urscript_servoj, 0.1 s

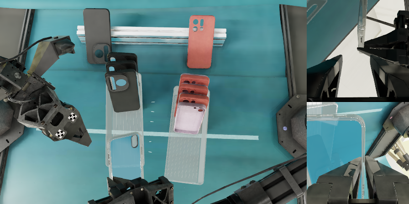R joints 31 23 -20 -39 71 -64, -167 59 227, 37 56 -74, -31 83 47, 2. L joints -2 -25 23 -24 54 -55, -81 116 296, -35 -59 -73, -36 -63 69, 33. Camera -158 -31 790, 28 3 -96, 4 -100 -2
servoj([0.5432, 0.4061, -0.3543, -0.6858, 1.2357, -1.1087]) # right
rq_move(248) # right
servoj([-0.0309, -0.4397, 0.4053, -0.4120, 0.9490, -0.9602]) # left
rq_move(132) # left

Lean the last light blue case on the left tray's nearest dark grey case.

servoj([0.5355, 0.4180, -0.4036, -0.6881, 1.2270, -1.1459]) # right
rq_move(255) # right
servoj([-0.0349, -0.4336, 0.3910, -0.4092, 0.9472, -0.9588]) # left
rq_move(129) # left
